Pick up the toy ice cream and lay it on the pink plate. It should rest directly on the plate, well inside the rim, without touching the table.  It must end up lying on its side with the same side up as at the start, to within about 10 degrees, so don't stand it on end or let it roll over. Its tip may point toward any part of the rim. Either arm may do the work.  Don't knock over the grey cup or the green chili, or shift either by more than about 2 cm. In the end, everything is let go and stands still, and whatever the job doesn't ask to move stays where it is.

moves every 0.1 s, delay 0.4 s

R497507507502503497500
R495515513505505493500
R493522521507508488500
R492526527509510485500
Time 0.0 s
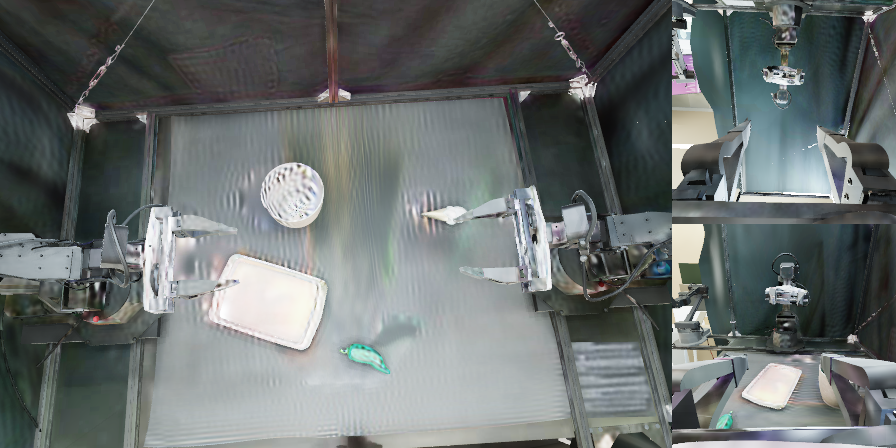C573 R543658289400503492508502400068 L463655284600499506494504600068

R493515520506507490500
R495514520505507490500
R496517524506507487500
R496512520505506490500
R498515521505506489500
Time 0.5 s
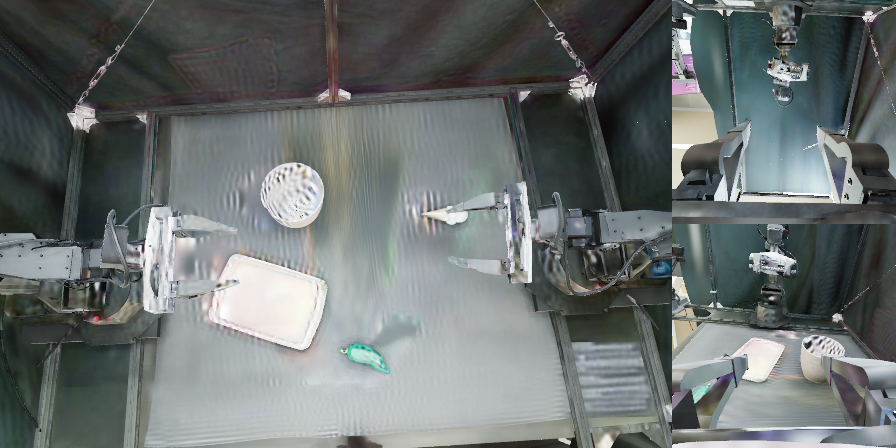C573 R542668296402519501501512401068 L463655284600499506494504600068

R499520522506505486500
R500513519504504490500
R502515520504504489500
R503519522504503486500
R502514518502503489500
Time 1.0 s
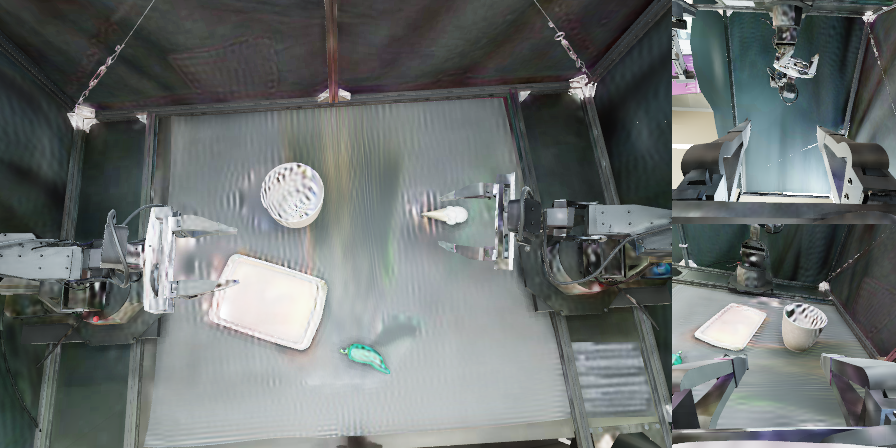C573 R541677304408538512496520402068 L463655284600499506494504600068

R505515517500503488500
R507519518500502485500
R505513515500502489500
R507515515499501488500
R509519515498499484500
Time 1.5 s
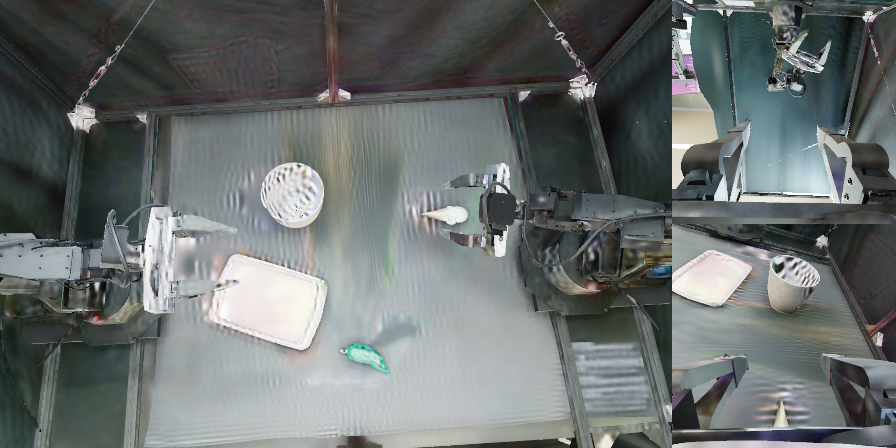C573 R544688313419556518498528404068 L463655284600499506494504600068

R514524517496498481500
R515523514494498483500
R510513509495499489500
R508509505494498492500
R507508504494496492500
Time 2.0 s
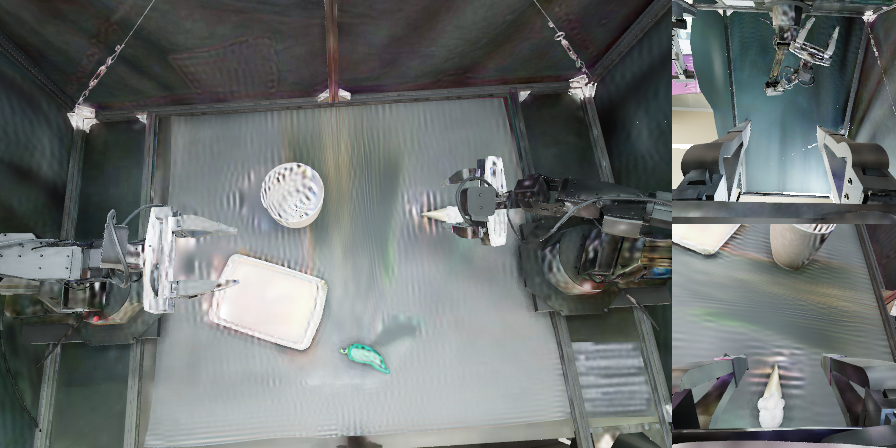C573 R550699319437575517507527404068 L463655284600499506494504600068

R508508504493497492500
R506505504494498495500
R504503502494497496500
R503501502494497498500
R502500501494497498500
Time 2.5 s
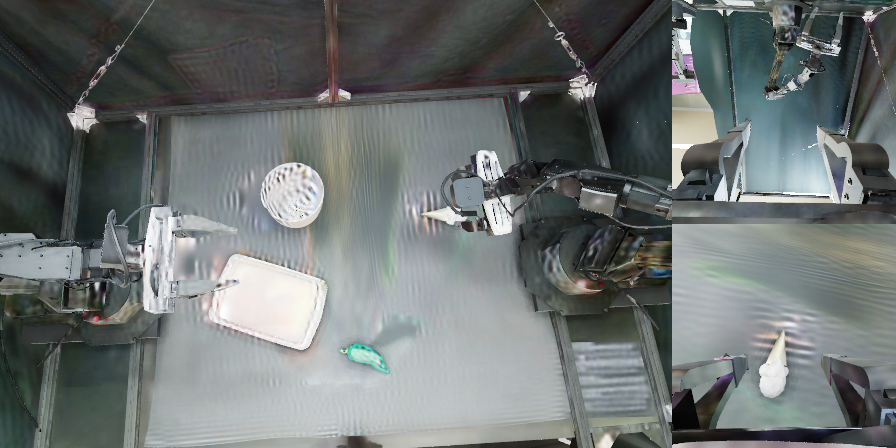C573 R556707321452588506517515403068 L463655284600499506494504600068

R503500501494498498500
R502500500494498498500
R501499501495498499500
R500497502497499500500
R498496502
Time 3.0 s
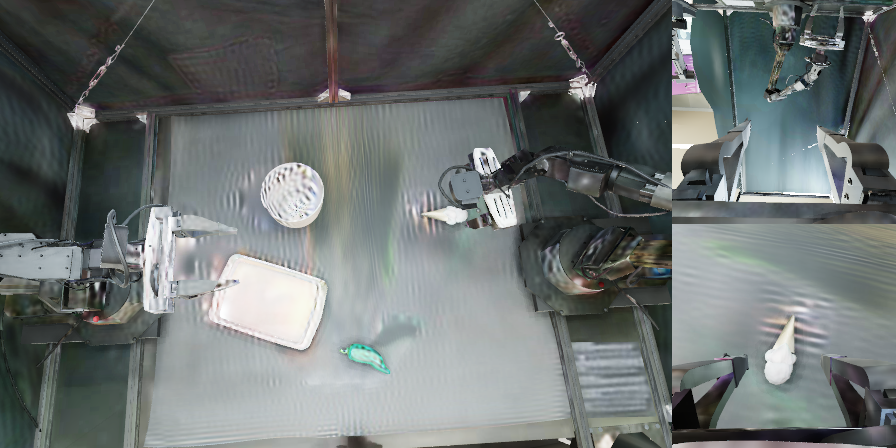C573 R559711321459591494523504403068 L463655284600499506494504600068

R497495501
R496494501
R497494501
R497495501
R497495501
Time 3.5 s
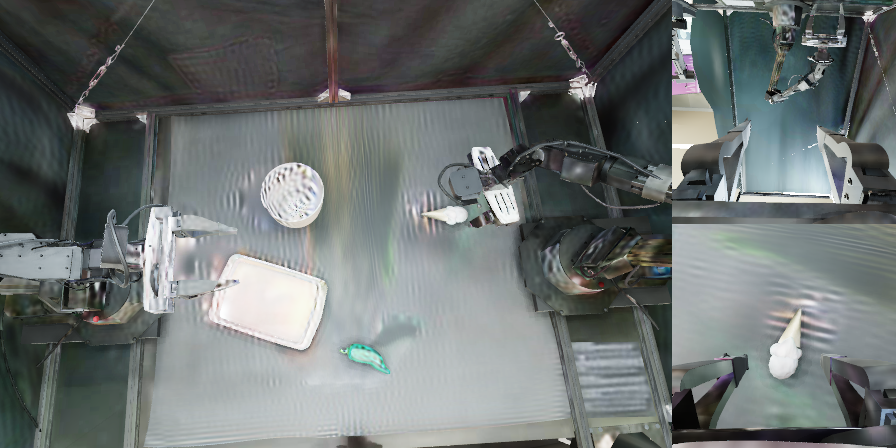C573 R561712321463592488526498403068 L463655284600499506494504600068

R496494501
R496494502
R497495501
R497495502
R497495501
R497495501
R497508502
R498518502
R500523501
R501515500
R500512500
R501512499
R501512499
R500510499
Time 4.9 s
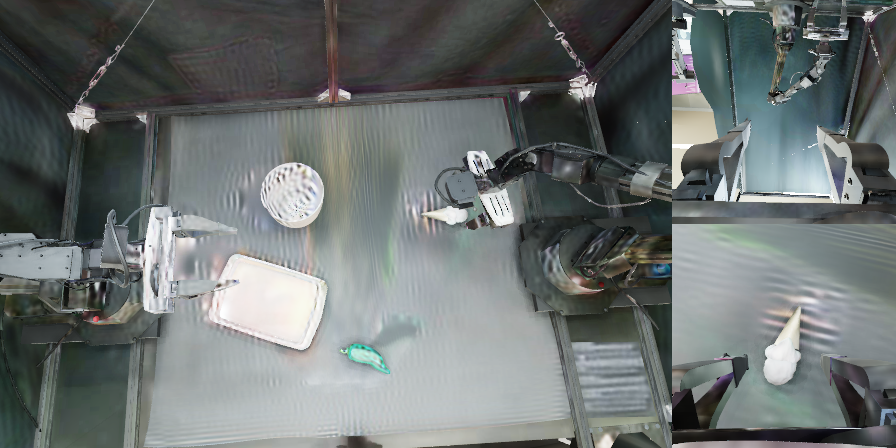C573 R560718322462592488527499404068 L463655284600499506494504600068

R500508499
R501507499
R500506499
R501507499
R501505499
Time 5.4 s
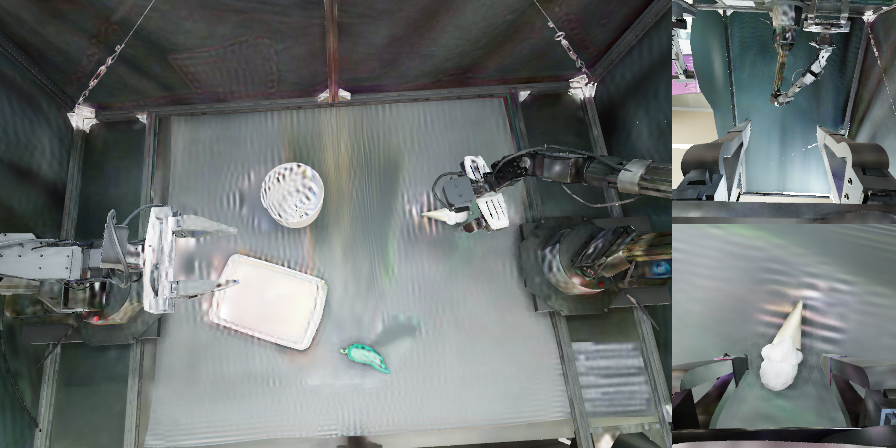C573 R560724322461592488526499403068 L463655284600499506494504600068

R501502499
hold
R501499499
R501499499
hold
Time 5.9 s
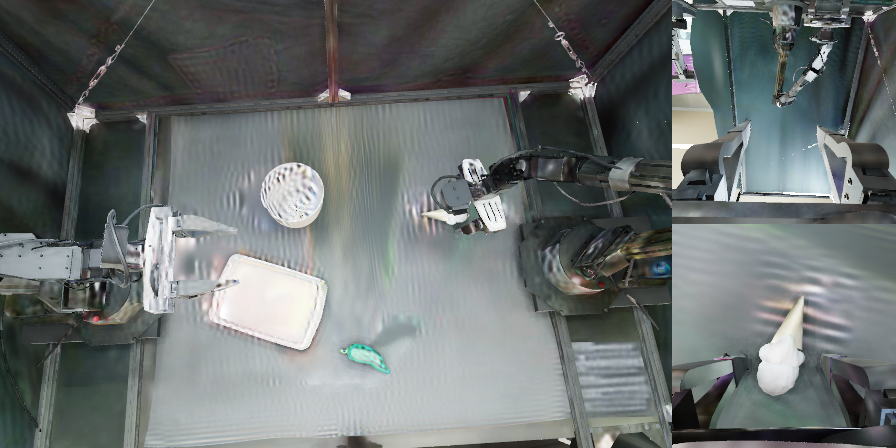C573 R560727322461591488526499404068 L463655284600499506494504600068

R500498499
R500498499
hold
hold
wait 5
R500499500500500500492
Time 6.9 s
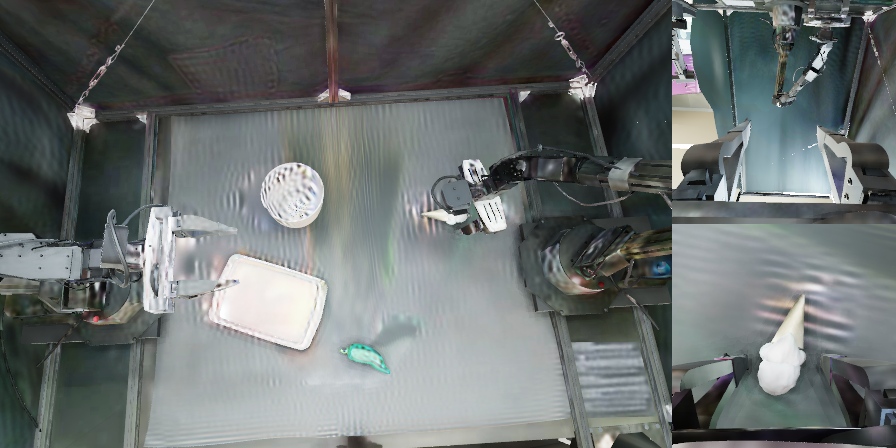C573 R560727322461591488526498403068 L463655284600499506494504600068

R500500500500500500492
R500500500500500500484
R501501500500500500484
R500500500500500500484
R500500501500500500484
